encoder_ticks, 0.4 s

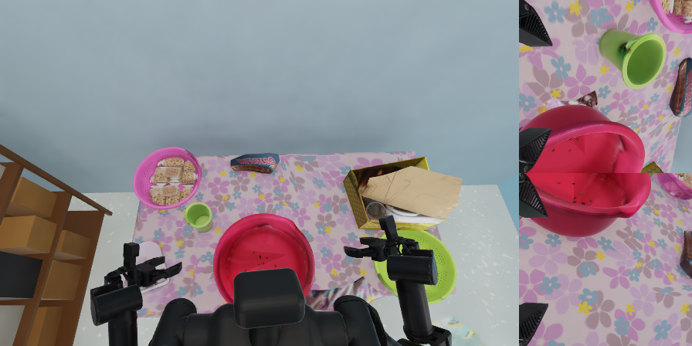R joints 25 -41 -38 -138 -13 88 74, 281 -351 251, 29 53 -80, 40 -82 -40, 93. L joints 37 26 52 -149 13 87 -74, 225 354 254, 42 -51 -75, -30 -86 41, 92. Camera 65 -3 1370, 44 1 -90, -1 -100 -2
2328,1578,1614,474,1898,3054,2887,93,2463,2346,2644,355,2196,3037,1210,92

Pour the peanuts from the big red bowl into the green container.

2274,1403,1669,630,1421,3061,2569,92,2504,2485,2708,480,2763,3065,1617,92
